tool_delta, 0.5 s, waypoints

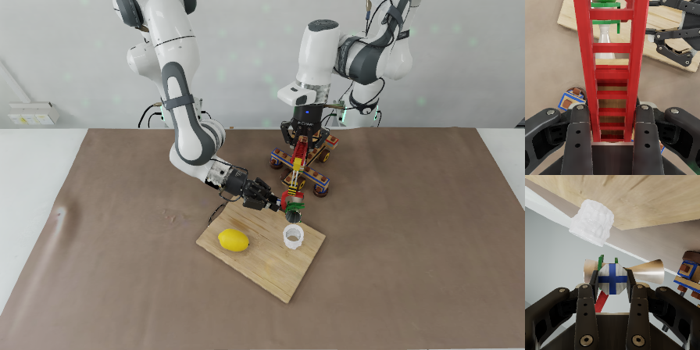R 45 793 471, 88 29 -37, 23 42 88, 36. L 115 678 572, -7 95 -32, -97 1 24, 32. Camera 897, 0 81 59, 100 -1 0

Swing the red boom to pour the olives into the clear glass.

R503502501497500507464 L500501499500500501468
